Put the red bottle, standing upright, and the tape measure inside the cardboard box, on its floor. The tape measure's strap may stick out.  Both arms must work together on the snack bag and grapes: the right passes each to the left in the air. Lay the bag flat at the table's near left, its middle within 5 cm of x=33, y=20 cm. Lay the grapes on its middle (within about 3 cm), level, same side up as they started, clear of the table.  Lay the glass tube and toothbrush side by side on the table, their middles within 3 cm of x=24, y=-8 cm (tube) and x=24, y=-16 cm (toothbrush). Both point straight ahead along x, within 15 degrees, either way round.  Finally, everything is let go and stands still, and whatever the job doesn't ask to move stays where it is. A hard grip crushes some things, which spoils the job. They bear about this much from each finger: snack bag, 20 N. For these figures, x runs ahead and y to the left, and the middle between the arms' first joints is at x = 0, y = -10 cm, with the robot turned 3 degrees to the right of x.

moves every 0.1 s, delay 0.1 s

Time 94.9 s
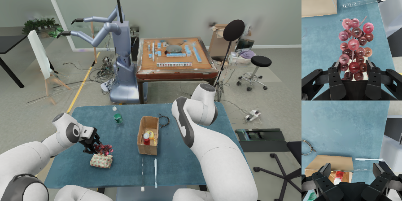C546 R544691370482598499503500400085e544610252 L411728362537593496484502401047e408610262

L474545500498501504490
L478546502498501503490
L479550503e518494566
L480544502498501503490
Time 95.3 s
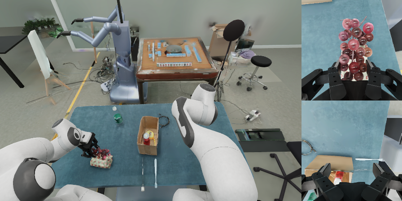C546 R544691370482598499503500400085e544610252 L405739361536593496484502401047e409608272

L482544501498501504490
L484540502498501504490
L487536503498501504490
L487532503498502504490
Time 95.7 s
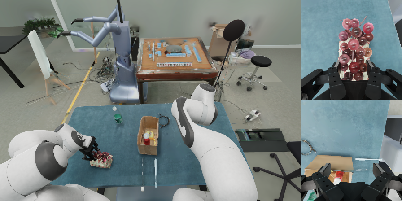C546 R544691370483598499503500400085e544610252 L403749360537593496484502401047e412607285

L486528503498502504490
L486522504498502504490
L485519505498501505490
L485517506499501505490
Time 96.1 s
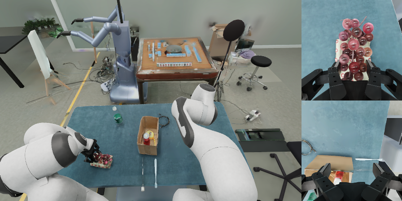C546 R544691370483598499503500400085e544610252 L403755359537593495484501401047e416608294

L487516506499501504490
L488516505499502504490
L488517505499502504490
L488515505499502504490
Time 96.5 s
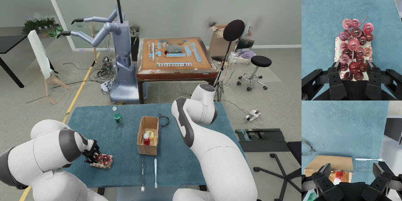C546 R544691370482598499503499400085e544610253 L403758360537593496484502401047e418608299

L488512505499502505490
L489510505498502505490
L490508506499502504490
L490507506499501504490
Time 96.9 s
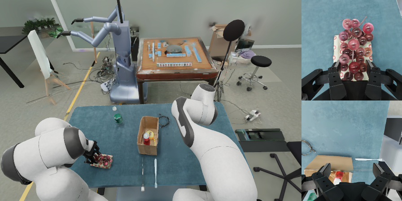C546 R544691370482598499503499400085e544610253 L402759359537593495484501401047e419609302

L490507506499501504490
L491507504499501504490
L494507502498501503490
L496505500
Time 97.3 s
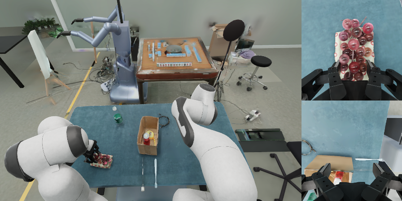C546 R544691370482598499503499400085e544610253 L401760361534594495483501401047e420609304

L498502500
hold
L501498499
L501498499
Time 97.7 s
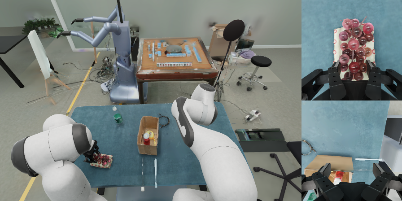C546 R544691370482598499503500400085e544610253 L399762361532594493482499402047e422610307

L501498498
L501498498
L501498498
L501498498
L501498498
L501498498
L502498499501500499528
L502498499501500499528
L502498499501500499528
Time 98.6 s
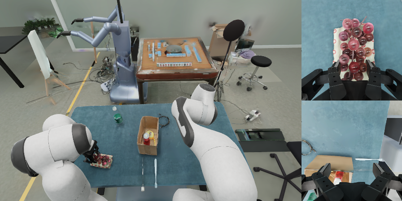C546 R544691370482598499503500400085e544610253 L399762361533594493483499401050e422610307

L502498499501500499521
L497484501501500499510
L492470502
L487452503
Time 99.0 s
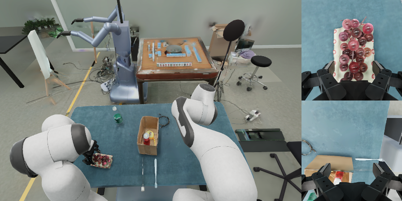C546 R544691370482598499503500400085e544610253 L399761361533594493482499402075e420610304

L486437505
L489426507502497499500
L492420507502497499500
L496423505502497500500
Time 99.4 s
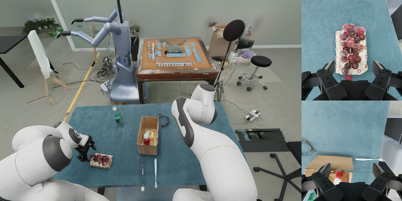C546 R544691370483598499503500400085e544610253 L395745361534594492480499402075e412607286

L498429504
L498453503500498503500
L498475502498498504500
L496493501497499505500
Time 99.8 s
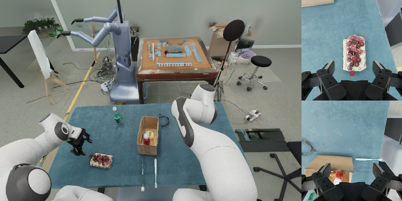C546 R544691371483598499503500400085e544610253 L395725362538593497482504402075e408609266

L495502500496499506500
L495504500495499506500
L495504500496499506500
L496503501496499505500
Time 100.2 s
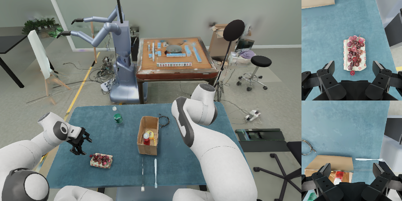C546 R544691371483598499503500400085e544610253 L395724362536593496482503402075e408609264

L496503501497499503500
L496503501
L496502501
L496501502
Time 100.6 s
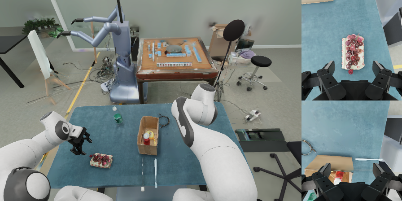C546 R544691371483598499503500400085e544610253 L395725361534594494482500402075e408609265

L498500502
hold
hold
hold
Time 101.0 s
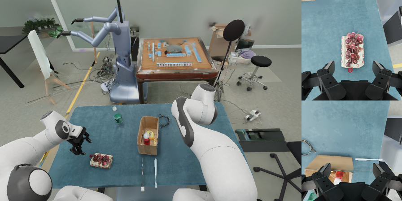C546 R544691371483598499503500400085e544610253 L394725362533594493483499401075e408609266

L502499500
L502499500
hold
hold
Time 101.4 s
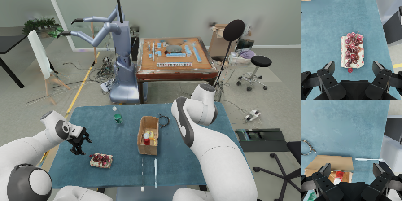C546 R544691371483598499503500400085e544610253 L394725362533594493483499402075e408609266

hold
hold
hold
hold
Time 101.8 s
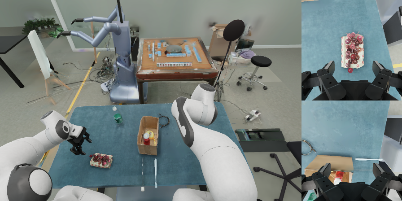C546 R544691371483598499503500400085e544610253 L394725362533594493482499402075e408609266

hold
hold
hold
hold
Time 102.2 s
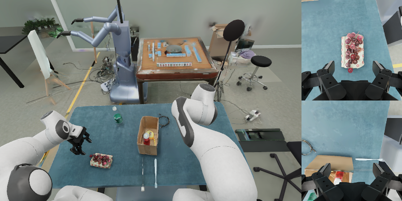C546 R544691371483598499503500400085e544610253 L394725362533594493483499402075e408609266

done
